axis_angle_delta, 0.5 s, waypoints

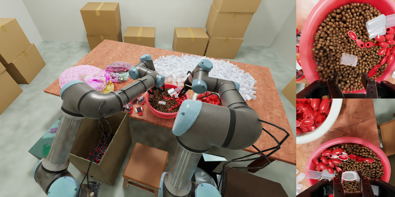R 630 -261 201, 19 27 -94, -82 58 0, 35. L 652 -105 151, -22 -33 -92, 0 -94 34, 55. Camera -129 -55 952, 69 3 -73, 4 -100 0

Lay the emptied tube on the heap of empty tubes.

right position: 0.0 0.0 0.0; gripper: 1.6
left position: -1.3 9.6 -1.6; rotation: 0.14 -0.41 -0.90 44.9; gripper: 5.5
